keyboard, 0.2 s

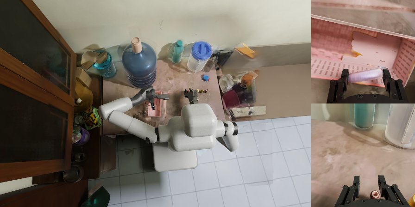R 283 1314 523, -18 33 93, 98 -5 20, 31. L -18 1323 387, 7 100 -2, 16 -3 -99, 56. Camera 1419, 0 96 29, 100 0 0

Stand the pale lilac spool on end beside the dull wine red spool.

R> a9 s6 i5 q6 l2 L> d7 w3 q1 l4 x12
